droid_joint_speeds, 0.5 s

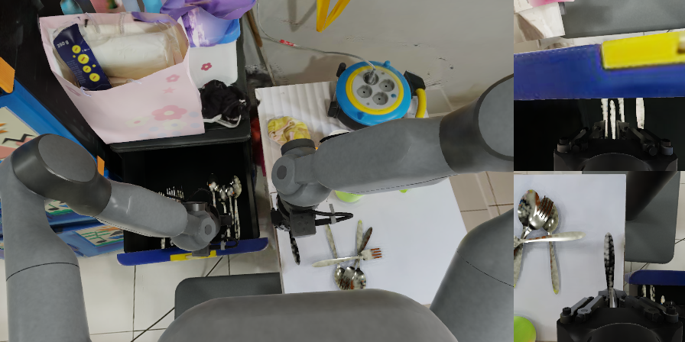R joints 67 71 -119 121 6 15 -39, 305 -107 62, -6 -2 -100, -8 100 -1, 10. L joints 157 74 -60 -96 29 18 21, 397 53 -165, 27 -23 -94, 8 97 -21, 18. Camera 102 -17 976, 36 -2 -93, -6 -100 0

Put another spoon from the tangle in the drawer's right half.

[-0.02, 0.01, 0.02, -0.02, -0.06, 0.05, 0.01, 1.00, 0.00, 0.00, 0.00, 0.00, 0.00, 0.00, 0.00, 0.78]
